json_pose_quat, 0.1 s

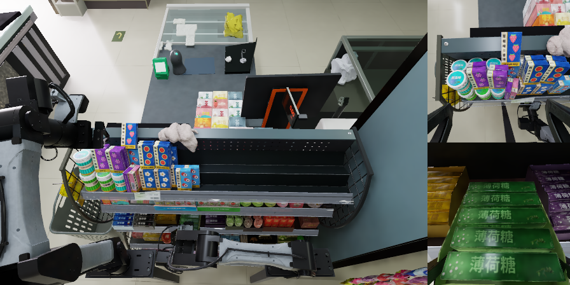R 163 105 -290, 79 -5 -61, -6 -100 0, 91. L 277 323 312, 51 -1 -86, -2 -100 0, 98. Camera -80 -27 825, 54 1 -84, -1 -100 -2
{"right": {"position": [0.163, 0.105, -0.290], "rotation": [0.014, 0.897, -0.025, 0.442], "gripper": 0.091}, "left": {"position": [0.277, 0.323, 0.312], "rotation": [0.004, 0.965, -0.009, 0.262], "gripper": 0.098}}

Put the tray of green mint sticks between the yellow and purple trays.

{"right": {"position": [0.196, 0.106, -0.305], "rotation": [0.004, 0.895, -0.011, 0.446], "gripper": 0.085}}
